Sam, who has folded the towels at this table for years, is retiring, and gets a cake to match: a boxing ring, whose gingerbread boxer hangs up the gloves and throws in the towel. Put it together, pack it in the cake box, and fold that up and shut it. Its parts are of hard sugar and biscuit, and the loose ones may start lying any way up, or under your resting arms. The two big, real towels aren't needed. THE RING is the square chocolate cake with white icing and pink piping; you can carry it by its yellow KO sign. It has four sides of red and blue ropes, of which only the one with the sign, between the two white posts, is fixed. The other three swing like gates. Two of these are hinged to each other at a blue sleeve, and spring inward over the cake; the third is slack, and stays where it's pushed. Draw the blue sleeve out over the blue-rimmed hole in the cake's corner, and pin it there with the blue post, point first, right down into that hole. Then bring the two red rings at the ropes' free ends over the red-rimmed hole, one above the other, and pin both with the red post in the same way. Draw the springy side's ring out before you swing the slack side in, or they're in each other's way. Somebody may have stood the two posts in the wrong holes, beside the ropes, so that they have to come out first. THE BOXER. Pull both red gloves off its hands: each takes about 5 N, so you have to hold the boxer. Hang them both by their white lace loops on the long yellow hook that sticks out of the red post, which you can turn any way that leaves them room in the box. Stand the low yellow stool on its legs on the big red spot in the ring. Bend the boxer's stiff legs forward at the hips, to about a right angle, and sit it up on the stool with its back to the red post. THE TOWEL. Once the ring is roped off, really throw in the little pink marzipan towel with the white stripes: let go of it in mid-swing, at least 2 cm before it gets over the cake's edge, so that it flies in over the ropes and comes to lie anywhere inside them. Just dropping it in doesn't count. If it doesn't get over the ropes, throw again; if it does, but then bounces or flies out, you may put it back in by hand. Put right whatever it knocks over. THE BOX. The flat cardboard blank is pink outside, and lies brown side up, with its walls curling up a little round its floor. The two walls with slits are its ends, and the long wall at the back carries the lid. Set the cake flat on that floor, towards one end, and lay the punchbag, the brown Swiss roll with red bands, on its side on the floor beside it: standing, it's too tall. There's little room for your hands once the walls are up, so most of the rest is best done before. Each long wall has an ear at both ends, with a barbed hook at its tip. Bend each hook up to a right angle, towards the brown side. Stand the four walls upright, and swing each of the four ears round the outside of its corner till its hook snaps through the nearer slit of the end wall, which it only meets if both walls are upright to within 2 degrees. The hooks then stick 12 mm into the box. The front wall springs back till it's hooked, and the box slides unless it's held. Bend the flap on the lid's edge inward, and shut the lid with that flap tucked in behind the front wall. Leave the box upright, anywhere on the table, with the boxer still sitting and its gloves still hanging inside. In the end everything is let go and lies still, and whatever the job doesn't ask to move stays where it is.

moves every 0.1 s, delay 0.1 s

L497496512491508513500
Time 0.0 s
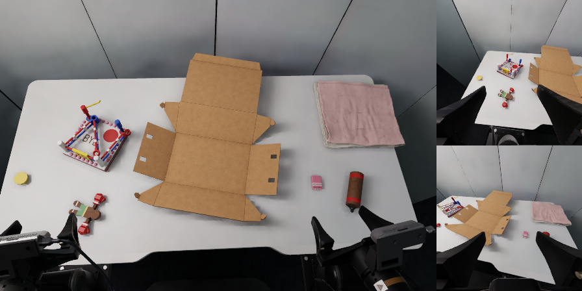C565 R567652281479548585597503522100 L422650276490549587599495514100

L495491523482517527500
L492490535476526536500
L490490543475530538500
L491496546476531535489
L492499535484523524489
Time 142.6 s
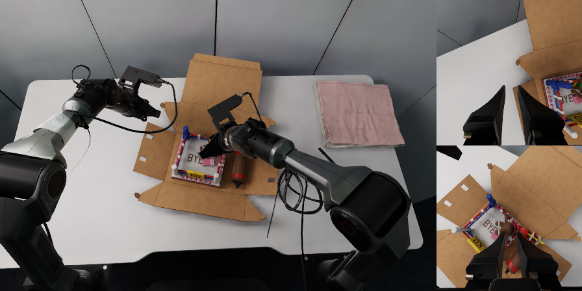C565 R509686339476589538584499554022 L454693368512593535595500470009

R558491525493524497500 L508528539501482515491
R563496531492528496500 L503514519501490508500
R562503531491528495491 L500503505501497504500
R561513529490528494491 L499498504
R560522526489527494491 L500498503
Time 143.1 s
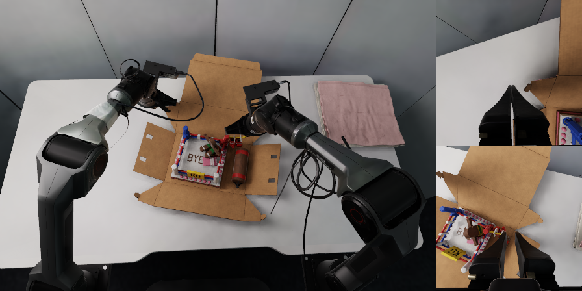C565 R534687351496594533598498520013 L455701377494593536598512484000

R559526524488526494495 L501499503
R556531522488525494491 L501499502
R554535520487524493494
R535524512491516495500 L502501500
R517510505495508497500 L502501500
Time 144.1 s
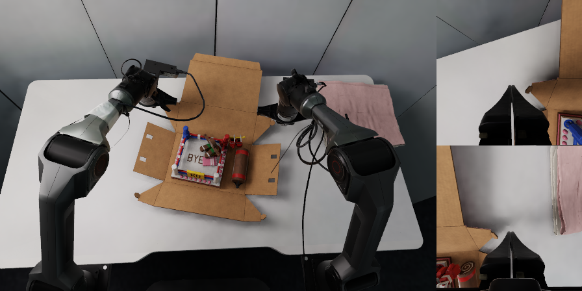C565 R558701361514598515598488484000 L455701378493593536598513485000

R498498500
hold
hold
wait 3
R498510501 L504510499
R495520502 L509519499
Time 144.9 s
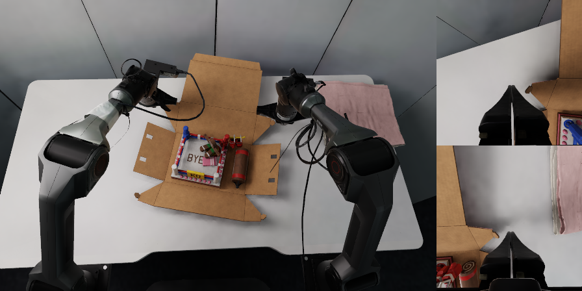C565 R558701361515598514598488484000 L456701378493593536598513485000

R493518502 L511516499
R491511502 L512510499
R490502501 L511501498
R490497502 L510496498
R489496502 L510495498
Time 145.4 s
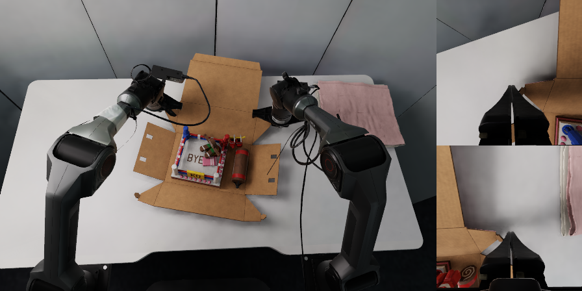C565 R555705361515598514598487485000 L459705376492593535598514485000

R489497502 L512495498
R488499503 L515496498
R487501503 L516497498
R490502503 L511498499
R494502501 L505499500
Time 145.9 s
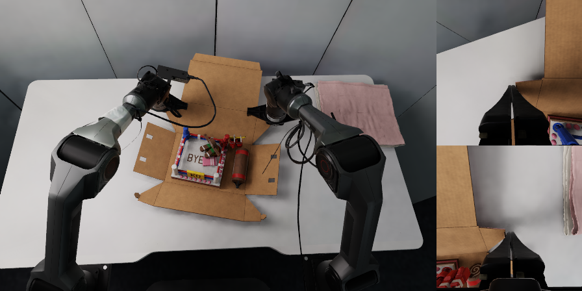C565 R551705362515598514598487485000 L464704376493593536598514484000

R503494499 L496493500
R510487498 L490486501
R508478487501501501500 L486477490499499499500
R505472476501502501500 L484469480
R499478464500503501500 L484474468498499499500
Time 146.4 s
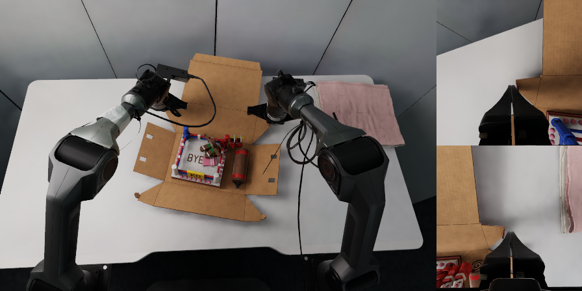C565 R552699360515598516598487484000 L462699374493593536598514484000

R494485458500504502500 L486484460497499499500
R490491455500504502500 L488491457496499499500
R490494456500504502500 L490494457497498498500
R489495458501503502500 L492494458498498497500
R490496458502503502500 L493495457499498497500
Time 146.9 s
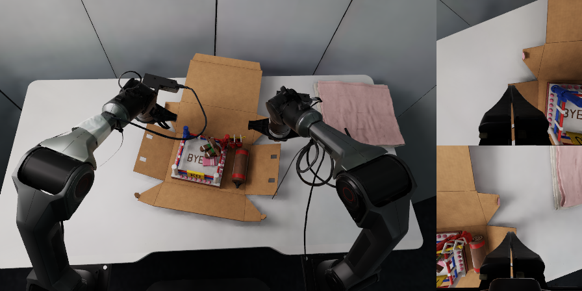C565 R550695341515598513597488479000 L456694356491595530598514485000

R491498457502502502500 L494497457499499497500
R493500457502502502500 L493499457499499498500
R494500457 L492500458499499498500
R495502457 L492502457499499498500
R495503457 L491503457499499498500
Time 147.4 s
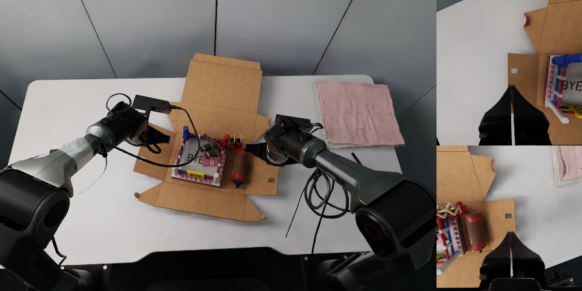C565 R547694323515598514597489477000 L453694338492596527598512486000

R496505457502500502500 L491504457499500498500
R497503472 L494502472
R498505472 L494504473500500499500
R498506467501498502500 L493505469499500499500
R499508462501497501500 L491507463
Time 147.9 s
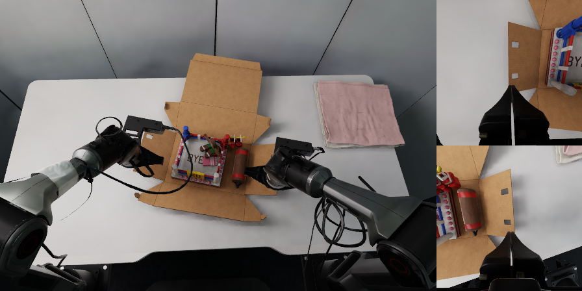C565 R546696308513598515597490478000 L450696324493597524598511486000

R500506471 L493506471
R500506476501498501500 L494506476499500499500
R500507479500498501500 L495505480
R501507479500497501500 L495506481
R501507482 L496505482499500499500
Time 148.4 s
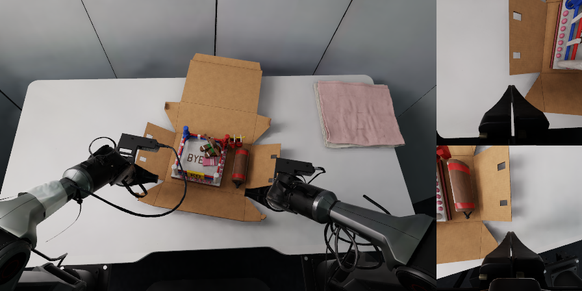C565 R546698298513598516598490481000 L447698313493597522598511486000

R501505485500498500500 L497505485
R501505488 L498504488
R501504490 L498504489
R502504490500499501500 L498503490
R502504490 L498503490500500499500
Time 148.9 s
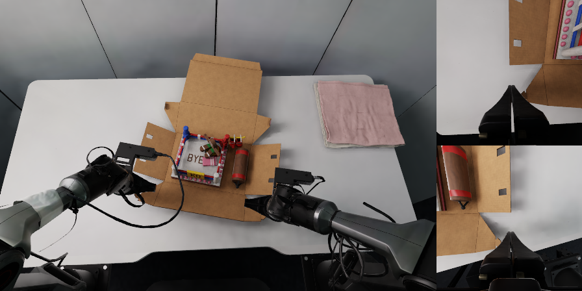C565 R546699293513598516598490483000 L446699309493598521598510485000

R502504490500498500500 L498503490
R501503492 L498502492
R501502495 L499502495
R502502497 L500501497
R502502498 L500501497
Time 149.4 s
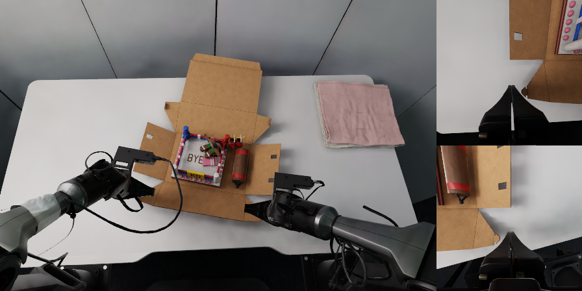C565 R546700291513598516598490484000 L446700307493598520598510485000

R502502498 L500501497
R501501499 L500501497
L500500498
hold
hold
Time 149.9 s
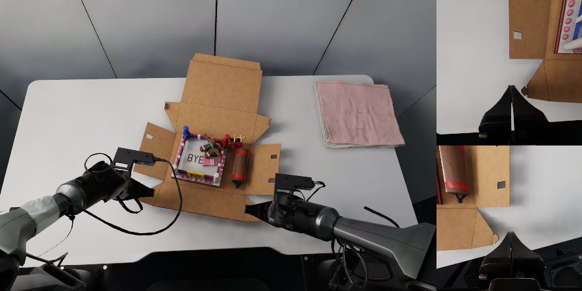C565 R547700291513598516598490485000 L446700306493598521598510485000

hold
hold
R497510500 L501511500
R494521500 L503521500
R492520500 L505519499
R491514501 L506512498
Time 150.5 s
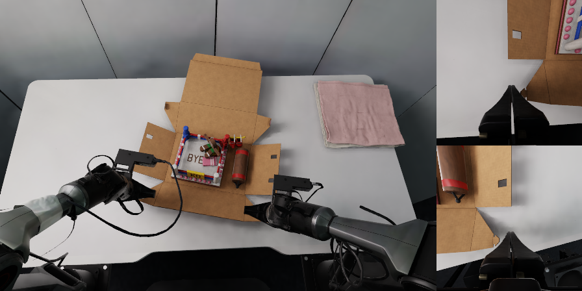C565 R545704291512598517598491485000 L447704306494597522599509486000

R491504502 L508504499
R491499503 L508500500498501500500
R488497505 L509499500
R488497504 L511498501
R488499503 L512500500
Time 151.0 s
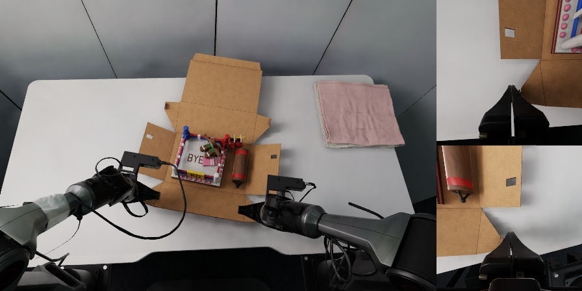C565 R542705292512598517598491486000 L450704306495598522598509484000

R486501502 L512502499
R490501501 L507502499
R494501500 L503502500
R503492499 L495494502
R510484498 L489487504
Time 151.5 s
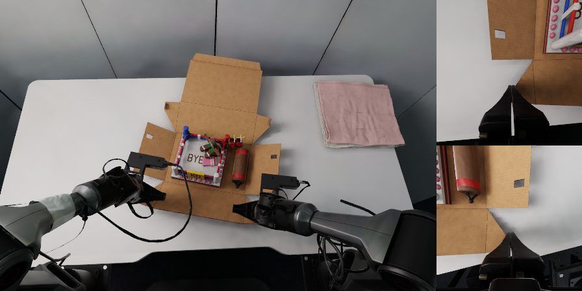C565 R539705292512598517599490486000 L453704305496598521598508484000

R513475504495504506500 L489476513497496497500
R516471511490507511500 L490468521495494492500
R514476521486508519514 L497471535492492482514
R510482527485507525506 L502478545489493474506
R506487535490503530506 L506488554491496467509
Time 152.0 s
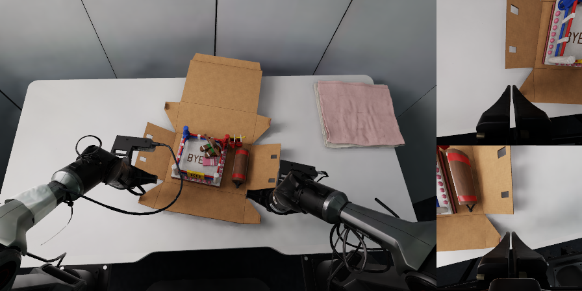C565 R546696298497600504597504475008 L449694316509598515599492493007

R503489539495501532500 L509495558493499463506
R504493545502499532512 L507501561499501461517
R505496550507498532509 L506503563505502461513
R509499556514498530514 L502508563511502463517
R513501561519498529510 L498512565515500465512
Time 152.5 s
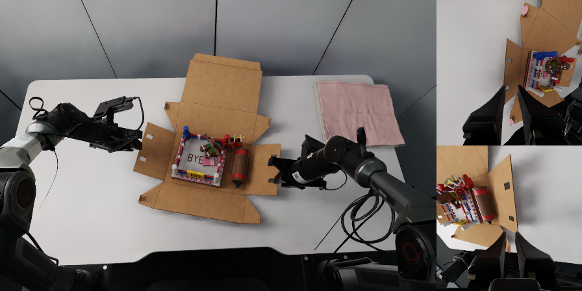C565 R550695316455589504586544474023 L449696341555582516583445495030

R520507564524500524513 L498507544512500476505
R526512565528502520509 L500501523507500486500
R519508545521502513500 L502495508504501494500
R509502527512501507500 L503495504502502496500
R501497512505500503500 L502496503501502497500
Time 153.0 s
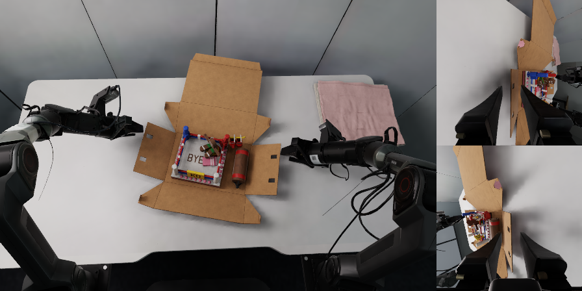C565 R558699335436572527572569487036 L448699351569569525572431491036

R498496507502499503500 L502496502501502497500
R498496506502499502500 L502497501
R498496506502499502500
R498498504
R499499502
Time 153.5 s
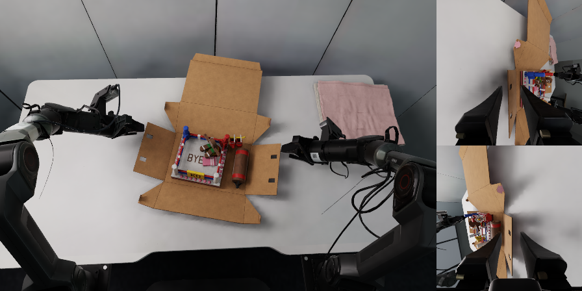C565 R557699336435570527571570489036 L449698352571566524570430488036

hold
hold
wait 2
R493508503 L507508503
R487515507 L514515505
R483521510 L519520507
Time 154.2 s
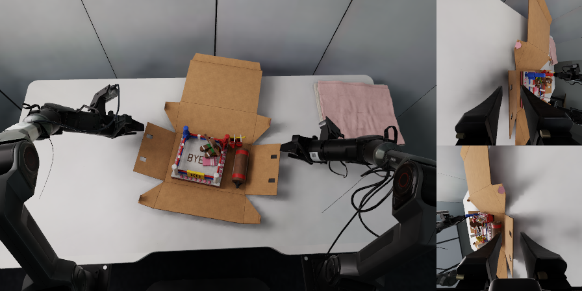C565 R555700337433569527570571489036 L450699352571566524569429489036

R482523511 L522523508
R489516508 L515516507
R496508505 L508508505
R496497504500501499481 L507496502501499502480
R493489503500501498481 L510488501501499502480
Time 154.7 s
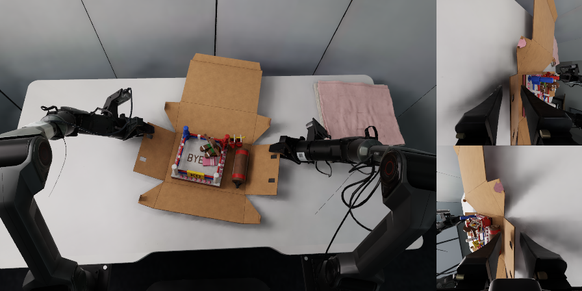C565 R550706339433569527569571489027 L455705354572566523569429489026

R489485503499501493479 L514484499502499507475
R487483503499501488488 L516482498503499513483
R483481504498500483491 L520482496504500518495
R483483504498500479495 L519487496505501524500
R485487504497500476500 L517491496505499526500
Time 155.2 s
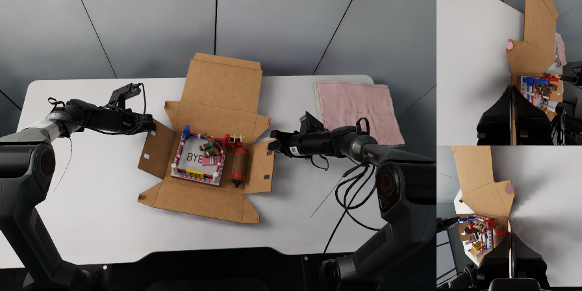C565 R544700341445580525580559486002 L460699354559576526580442487003

R488491504497501474500 L517492495505499526500
R486492504497501474500 L518493495505499526498
R486493503497501474500 L519494496505499526498
R491495502499501482499 L514497496503499518498
R492497502499500484499 L512499497503499516498
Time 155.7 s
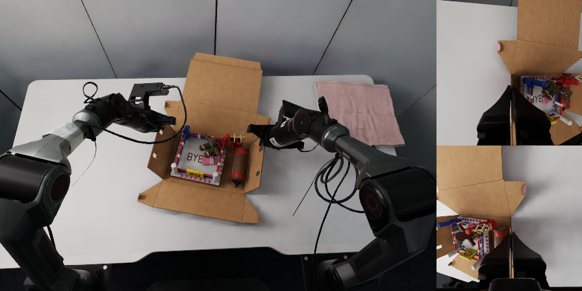C565 R539697342475595520594529483002 L467695353530590531595473484003

R492498502499499484499 L511500496503498515498
R491498503499499484499 L512500496503498515498
R494498502500499489499 L508501496502498510498
R495499502500499490499 L507502497502499509498
R495499502499499490499 L508502497501499509498
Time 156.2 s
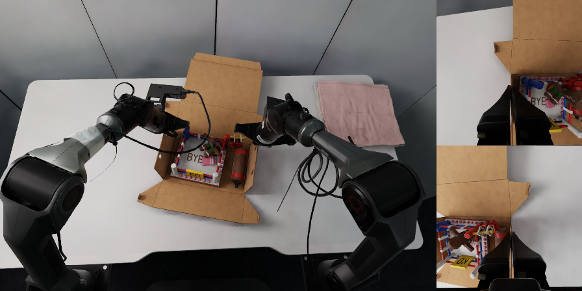C565 R535696342491598518598512483002 L471694352515593534598490484003

R494499502499499488499 L509502497502499511498
R493499502500499488499 L510502497502499512498
R495499502500499490499 L508502497502499510498
R497499502501499493499 L505502498501499506498
R499499501501499496499 L503502498
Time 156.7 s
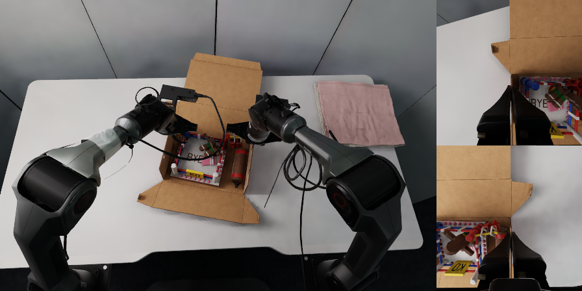C565 R533696343503599516599499483002 L473694352502594535599504484003

L502502499
L502502499
L502502499
L502502499
L501502499
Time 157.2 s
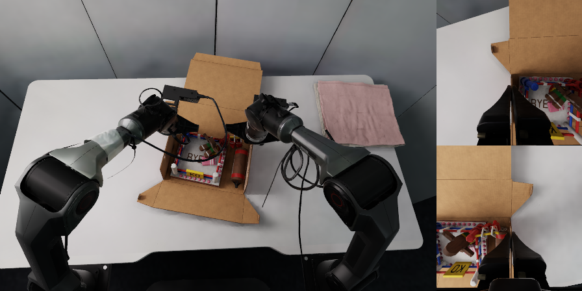C565 R533696343505599516599498483002 L474694352501593536599505484003

L501502499
L500502499
L500502499
L500502499
L500502499
hold
L500502499
hold
R500498501 L501498500
R500495501 L501495499
R499495502500496500499 L499495494500496499498
R498496504500493500499 L497496489500493499498
R496496505500491500499 L495496485500491499498
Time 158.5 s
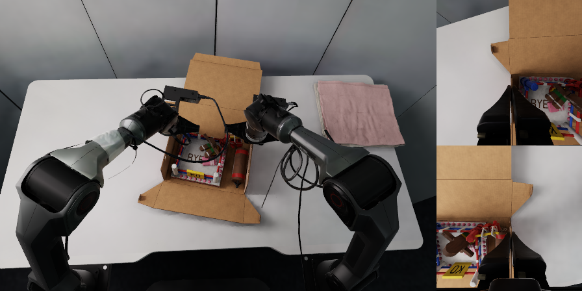C565 R533696343505598517599497486002 L474694351500593536599505487003

R494496504500490500499 L494496483500490500498
R493496503500490501499 L493496482500490500498
R493496503500491501499 L492496482500490500498
R493497502500493502499 L493496488500493500498
R493497502500494502499 L493496490500494500498
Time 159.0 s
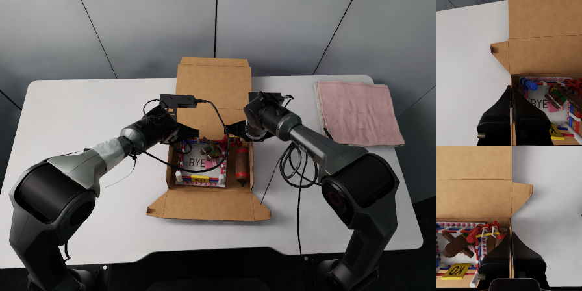C565 R532695345505598518600495500002 L473694345496593536600504500003

R493497501500495502499 L493495490500495500498
R492497501500495502499 L493496489499494500498
R492498501500496503499 L493496491499495501498
R493501500500497503499 L493497494500497501498
R493503500499498503499 L493499496
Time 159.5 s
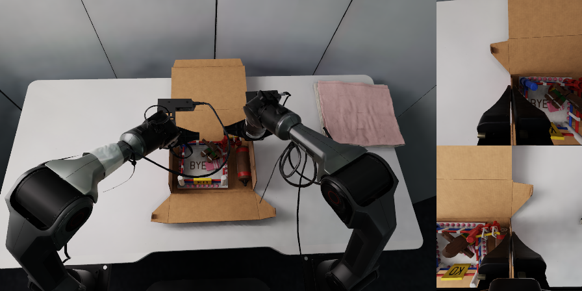C565 R532696346504598518600495505002 L473694342495593535600503505002

R494505499 L494500497
R495504498 L494500498
R495502498 L494500498
R495503497 L494500497
R495503497 L494500497
R496502498 L494500498
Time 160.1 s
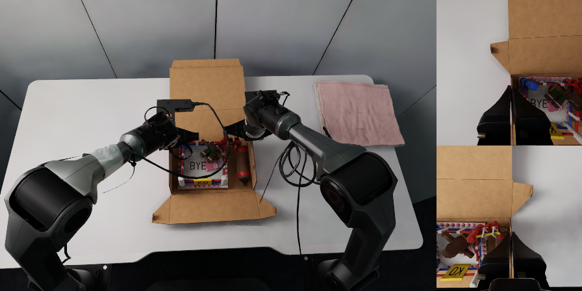C565 R531696346503598518600495507002 L472694341495593536600503506002

R496502498 L495500498
R497502498 L496500498
R497502498 L496500498
R497502498 L497500499
R497502498 L498500500
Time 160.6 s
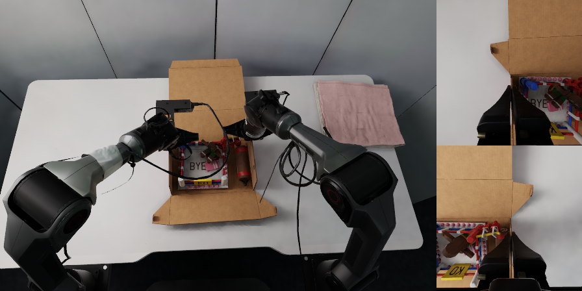C565 R531696346503598518600496507002 L472694341495593536600503507002

R498502498 L498500500
R498502498 L498500500
R498502498504501501499 L498500500499501501518
R498502499507501501499 L498500500499501501518
R497502499510501501499 L499490497500501501512
R498502499511501501499 L504478496
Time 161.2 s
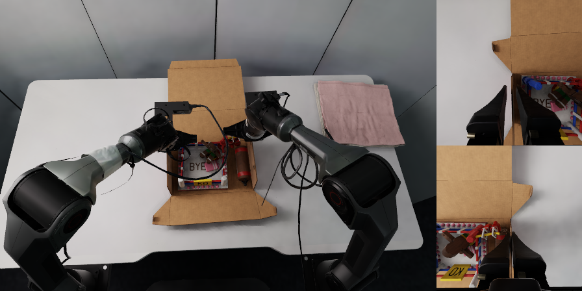C565 R531696346501597523600497508002 L470695339492594533600506508019

R498502499512501501499 L507469494
R498501499512501501499 L509463493502501497500
R498501499508501501499 L510460497502503495500
R498501499505502500499 L511457503502505493500
R499501499 L509452519501512486500
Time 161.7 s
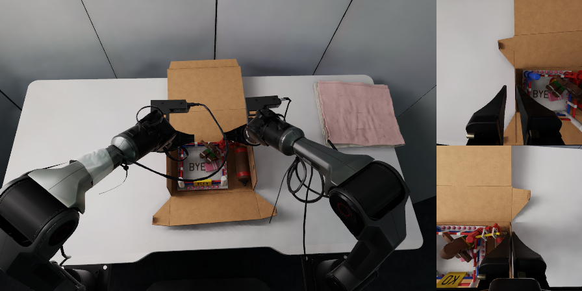C565 R531696346500594535600497508002 L470686336492595531600506506019

R498501499 L507449533500517479500
R499501499 L504458544500524476500
R499501499 L505469547501528474500
R499501499 L506487550505531474493
R499501499 L505500551507531474493
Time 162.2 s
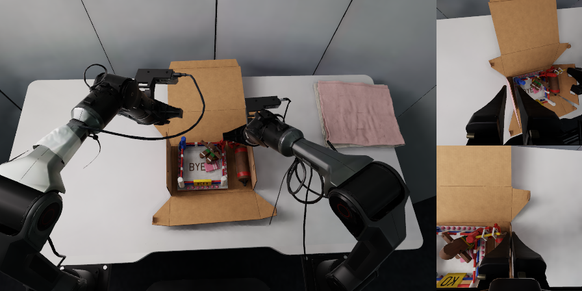C565 R531696346501594535600496508002 L468675351529592524595475479016

R499501499 L503513555513530473493
R499501499 L501520557517527472500
R499501499 L498528558522522473500
R499501499 L495533557525518474500
R499501499 L493537553526513478500
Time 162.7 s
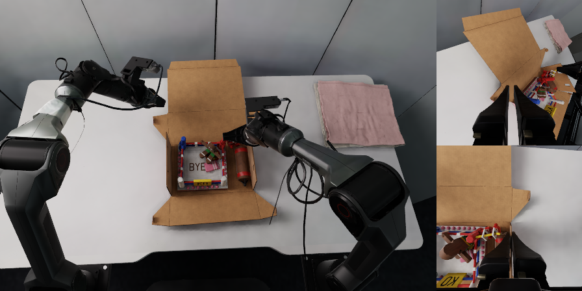C565 R531696346501594535600496508002 L465690371568570522568452444009

R499501499 L491540550527509481500
R499501499 L495538543523505485491
R499501499 L500535536520502489491
R499501499 L513521528513501493500
R499501499 L523508523509501496500
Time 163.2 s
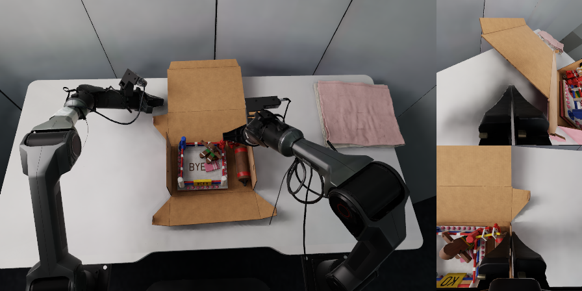C565 R531696346501594535600496508002 L462713385581550531555456429000

R499501499 L528495521507500498500
R499501499 L532492518505500498500
R499501499 L525480511497498493500
R499501499 L517468506491496487500
R499501499 L511459499487495484500
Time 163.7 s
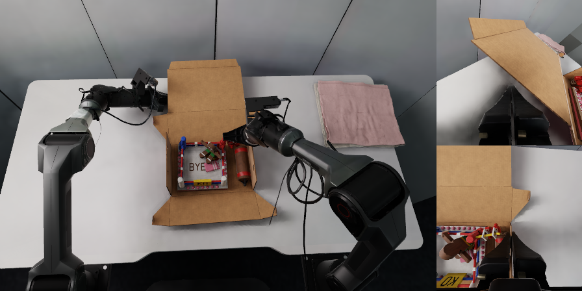C565 R531696346501594535600496508002 L471712388583546531553451430000

R499501499 L508452496488496483500
R499501499 L506449493491497485500
R499501499 L507444490495498485500
R499501499 L508442487501500489500
R499501499 L510442484506502491500
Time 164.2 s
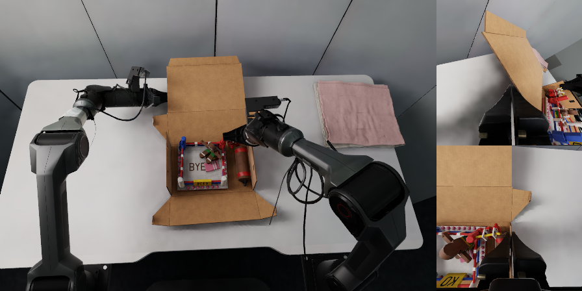C565 R531696346501594535600496508002 L471702384588537530548431446000

R499501499 L510444481511504494500
R499501499 L510445479514505496500
R499501499 L511448476516506498500
L511450473517507499500
L512454471519508500500
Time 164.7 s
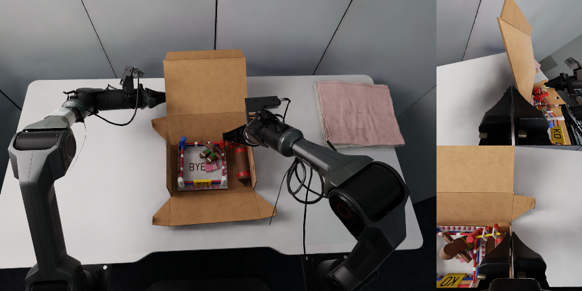C565 R531696346501594535600496508002 L471690375588534532547436439000

L512457469520509500500
L512462471520509500500
L512465473518508500500
L513468475515507499500
L513471476513507499500
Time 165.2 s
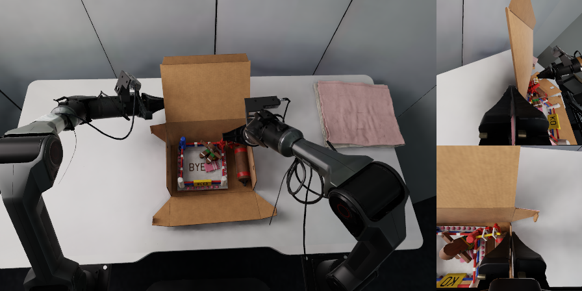C565 R530696346501593536600496509002 L471683364588534532546451426000

L513473478512506498500
L513474479511506498500
L513476485509506498500
L513478490507505497500
L513479494506505497500
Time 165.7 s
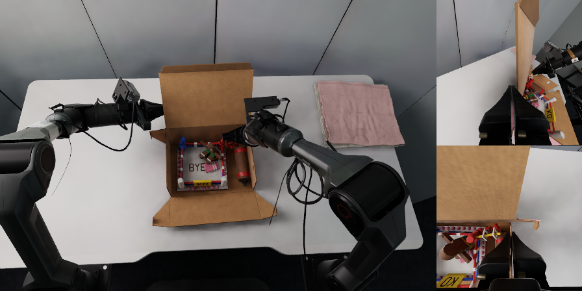C565 R530696346501593536600496509002 L471680359588533533545457422000

L513479495506505497500
R500501499501503501499 L513479495506505497500
R501501499501503501499 L513479495506505497500
R501501499501503501499 L513482496505505497500
R501501499500503501499 L510486496503504497500
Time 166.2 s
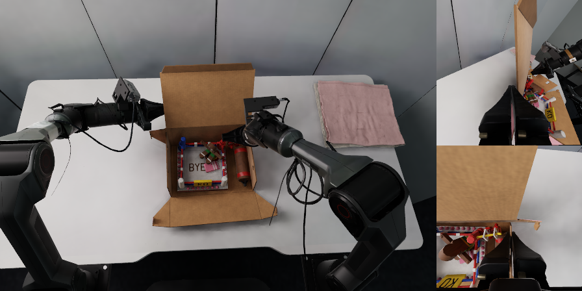C565 R530696346501593536599496509002 L472678358589532532543459420000

R501501500500503501499 L507491498502503498500
R501501500501503501499 L505494500
R501501500501503501499 L503497501
R501501500501503501499
R502501500501503501499
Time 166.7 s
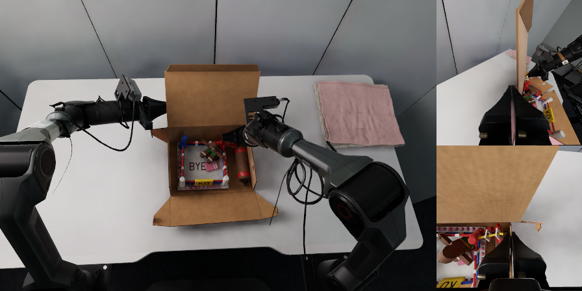C565 R530696346501593536599496509002 L474675357591529530540460418000

R501501500501503501499
R501501500501503501499
R501501500501503501499
R501501500501503501499
R501501500501503501499
R501501500501503501499
R501501500501503501499
R501501500501503501499
R501501500501503501499
R501501500501503501499
R501501500501503501499
R501502500500503501499
R501501500500503501499 L499501497
R501501500500503501499 L499500494
R501501500501503501499 L499500493
R501501500500503501499 L499499491
R501501500500503501499 L499499490
